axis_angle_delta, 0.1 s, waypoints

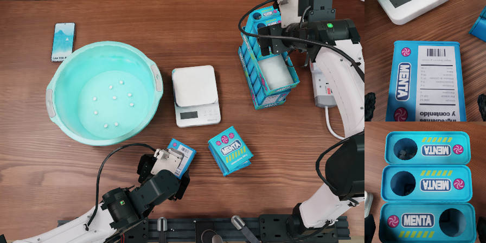R 477 -193 204, 55 16 -82, 28 -96 0, 88. L 168 85 56, 61 -35 -70, -49 -87 1, 88. Camera 25 43 903, 30 1 -95, -1 -100 -2

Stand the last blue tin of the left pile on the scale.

right position: 0.4 0.0 3.7; rotation: 0.09 -1.00 0.01 2.4; gripper: 8.8
left position: 0.0 0.0 0.0; rotation: -0.18 -0.37 -0.91 0.7
